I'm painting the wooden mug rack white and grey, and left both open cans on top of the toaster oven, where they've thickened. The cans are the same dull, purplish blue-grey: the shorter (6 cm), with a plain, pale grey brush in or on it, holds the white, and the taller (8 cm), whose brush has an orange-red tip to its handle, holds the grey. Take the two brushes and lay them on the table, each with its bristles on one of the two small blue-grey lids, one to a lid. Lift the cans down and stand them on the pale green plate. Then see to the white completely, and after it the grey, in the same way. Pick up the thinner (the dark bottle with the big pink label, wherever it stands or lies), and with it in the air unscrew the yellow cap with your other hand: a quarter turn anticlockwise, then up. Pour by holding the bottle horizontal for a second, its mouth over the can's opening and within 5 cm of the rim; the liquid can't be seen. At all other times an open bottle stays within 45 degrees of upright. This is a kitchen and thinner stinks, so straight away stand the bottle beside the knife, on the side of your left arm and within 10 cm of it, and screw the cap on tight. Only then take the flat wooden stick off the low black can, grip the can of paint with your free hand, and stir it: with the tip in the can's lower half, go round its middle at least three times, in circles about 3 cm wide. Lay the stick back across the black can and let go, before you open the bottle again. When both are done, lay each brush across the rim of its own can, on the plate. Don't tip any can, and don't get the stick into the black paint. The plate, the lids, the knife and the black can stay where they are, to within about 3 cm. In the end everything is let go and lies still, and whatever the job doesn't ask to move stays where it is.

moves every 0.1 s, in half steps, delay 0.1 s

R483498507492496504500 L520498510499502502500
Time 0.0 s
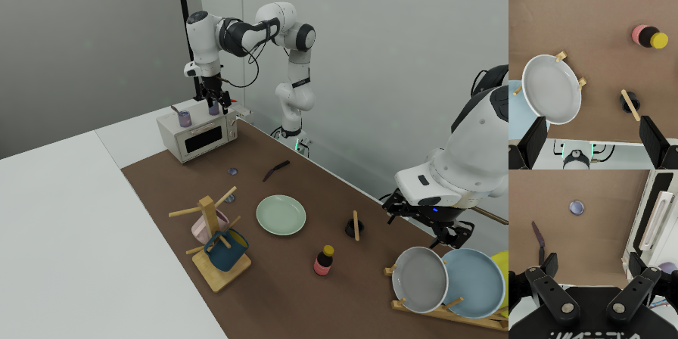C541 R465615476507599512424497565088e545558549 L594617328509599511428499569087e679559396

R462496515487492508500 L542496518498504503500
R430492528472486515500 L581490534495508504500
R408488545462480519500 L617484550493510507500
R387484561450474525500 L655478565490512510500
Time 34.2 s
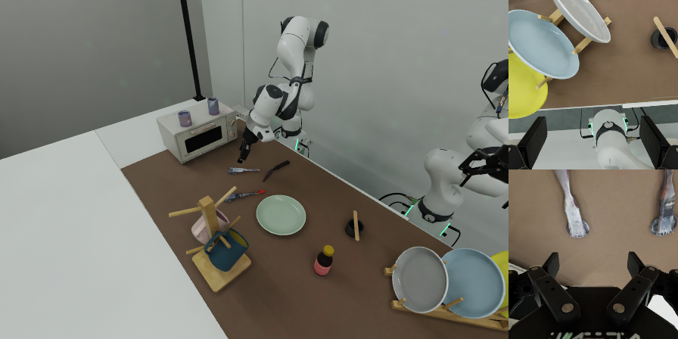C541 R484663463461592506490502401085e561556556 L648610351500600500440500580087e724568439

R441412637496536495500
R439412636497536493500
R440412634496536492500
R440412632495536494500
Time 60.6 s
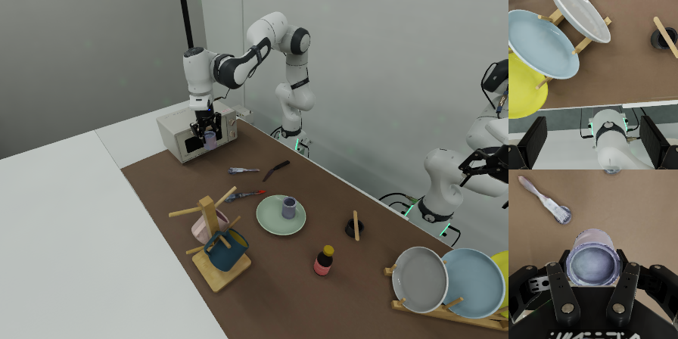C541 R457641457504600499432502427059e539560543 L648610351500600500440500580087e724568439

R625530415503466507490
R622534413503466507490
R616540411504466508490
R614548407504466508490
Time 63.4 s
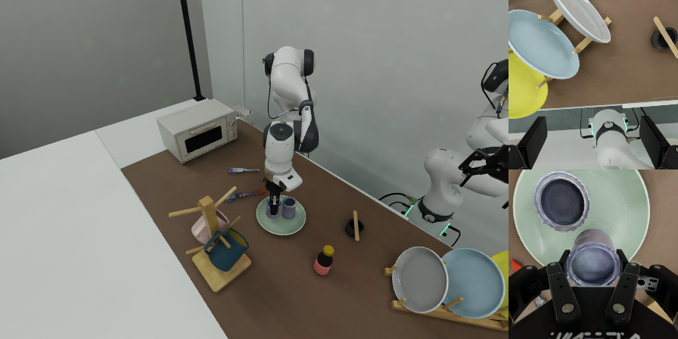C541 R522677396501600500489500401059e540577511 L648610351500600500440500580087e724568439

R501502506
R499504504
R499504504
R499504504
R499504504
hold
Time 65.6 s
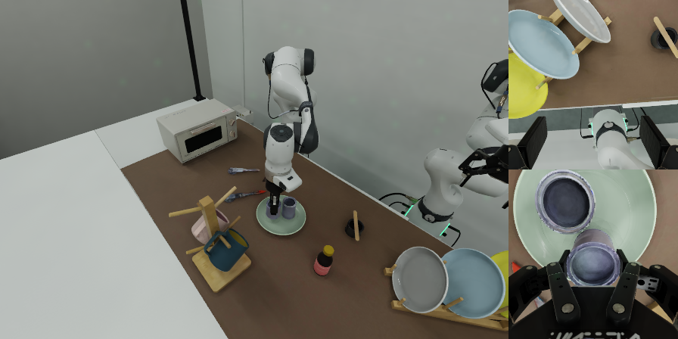C541 R522680398500600500489500401059e540577511 L648610351500600500440500580087e724568439

R500540493
R500530490
R499520487
R499514487
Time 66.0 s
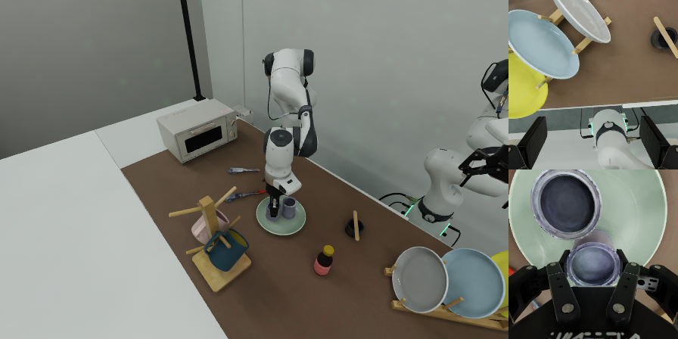C541 R522684398500600500489500401059e540578511 L648610351500600500440500580087e724568439

R499512487
R499512487
R499512487
R499510487
R499508487
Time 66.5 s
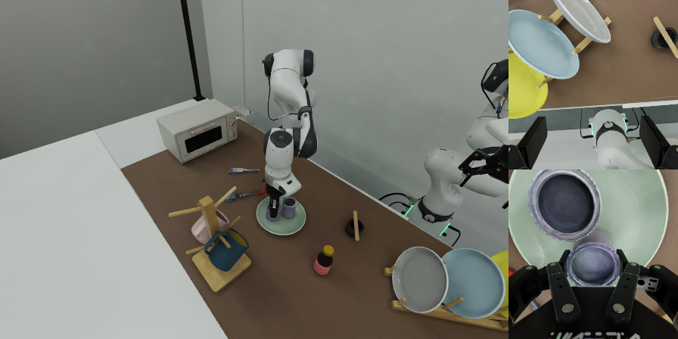C541 R522685398500600500489500401059e539578511 L648610351500600500440500580087e724568439

R501502488
R500498490
R500500493
R502498497
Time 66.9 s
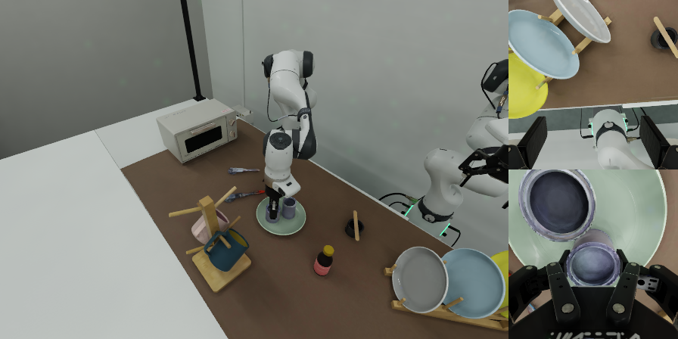C541 R522686397500600500489500401059e539579510 L648610351500600500440500580087e724568439

hold
R503498502
R503500502
R502498504
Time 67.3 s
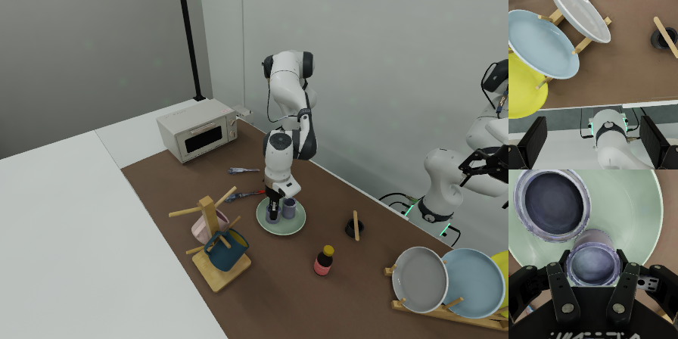C541 R522686396500600499489499401059e539579509 L648610351500600500440500580087e724568439

R501498506
R501498506
R500498503
hold
hold
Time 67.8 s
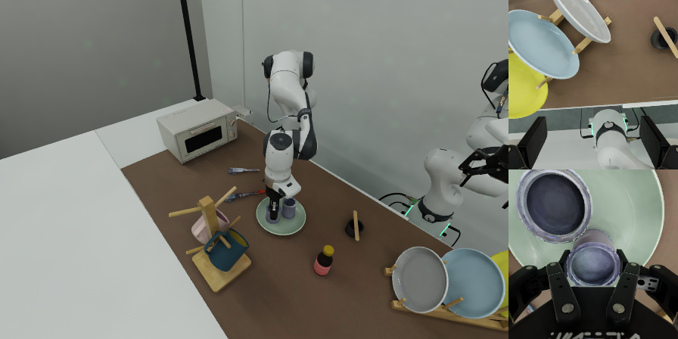C541 R522686397500600500489500401059e539579509 L648610351500600500440500580087e724568439

hold
hold
R500500500500500500523
R500500500500500500523
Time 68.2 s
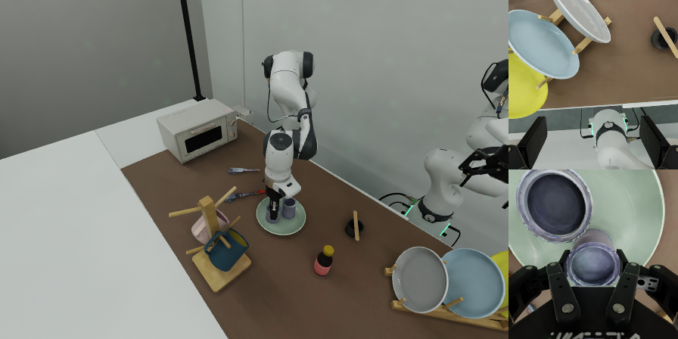C541 R522686397500600500489500401059e539579509 L648610351500600500440500580087e724568439

R499500502500500500523
R499500502500500500516
hold
R500502503
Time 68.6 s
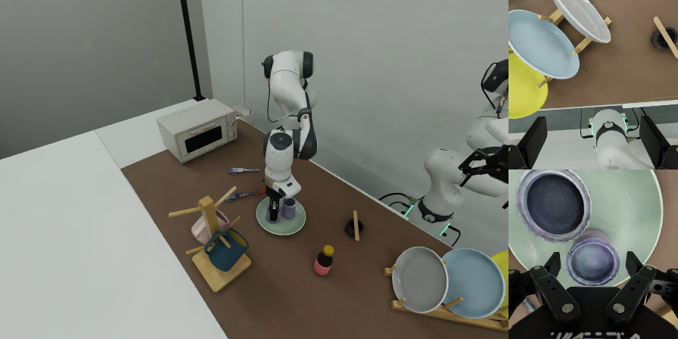C541 R522686396500600500489500401082e539579509 L648610351500600500440500580087e724568439

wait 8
R500482503
R500462503
R502426501
R503394500499498502500
R522382479488482516500
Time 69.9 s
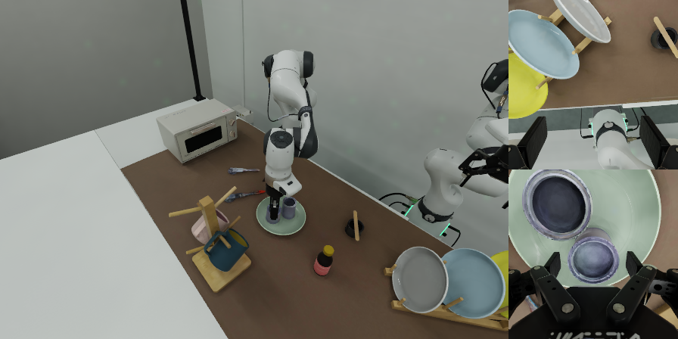C541 R522682397500600501489501401082e540578510 L648610351500600500440500580087e724568439

R544386460479464532500
R564416445473448545500
R581444435468438551500
R586474436466434554500
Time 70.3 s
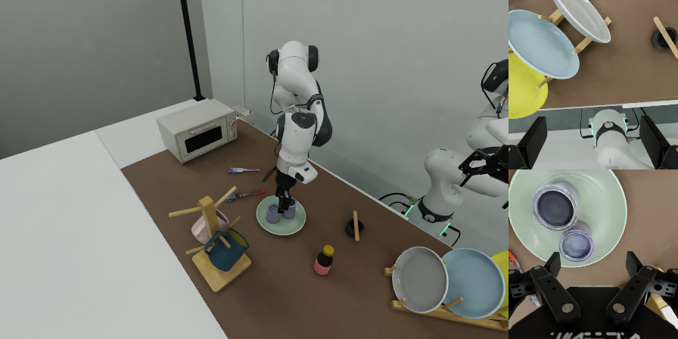C541 R527666389485598490506491401082e545574513 L648610351500600500440500580087e724568439

R580492440464434553500
R575504443464436553500
R570508444467436553500
R570516444467436553500
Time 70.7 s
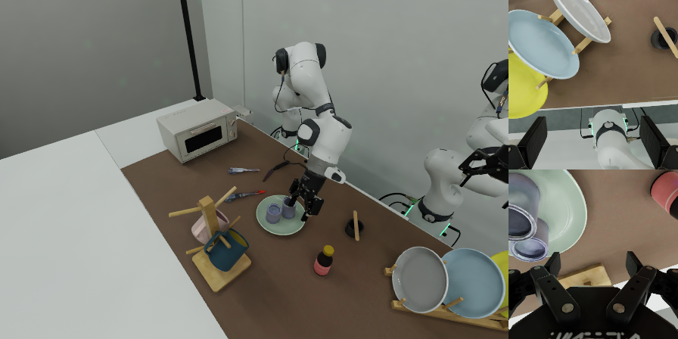C541 R540665377465586464543481412082e551573513 L648610351500600500440500580087e724568439

R575522441467436553500
R578538436468436551500
R582552431468436551500
R580562430473440547500
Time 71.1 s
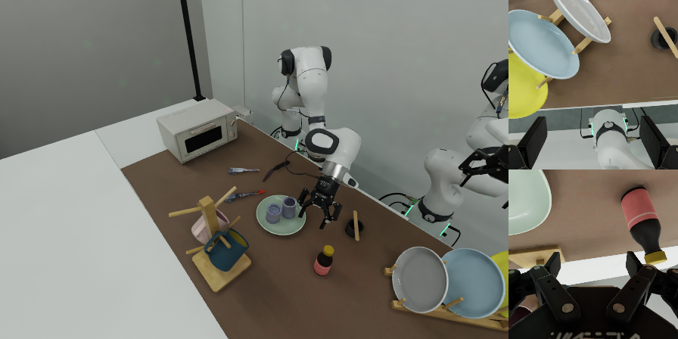C541 R551667368458565437574484434082e557575510 L648610351500600500440500580087e724568439

R578562426474442546500
R565552431479452536500
R551544440485462528500
R528528458490478517500
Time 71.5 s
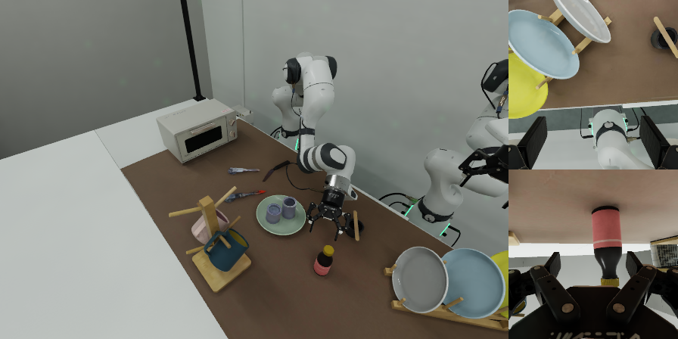C541 R562676360465545418591495459082e561582503 L648610351500600500440500580087e724568439

R513512472496490509500
R506502482499496504500
R504496488
R503498492
